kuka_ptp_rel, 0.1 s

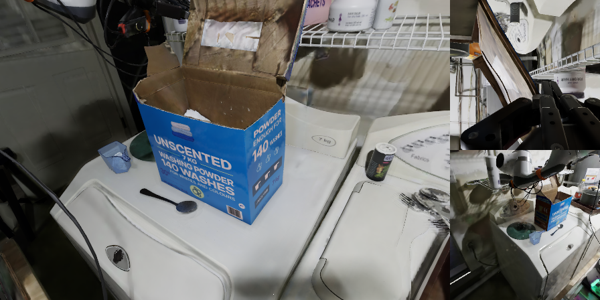R joints 16 15 4 -93 -68 96 109, 678 -18 371, 29 -87 -41, 95 31 1, 0. Camera 194 -504 439, 61 55 -57, 63 -78 -9

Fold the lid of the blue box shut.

PTP_REL {A1 0.17, A2 -2.06, A3 0.12, A4 -2.18, A5 0.21, A6 -0.15, A7 0.24}
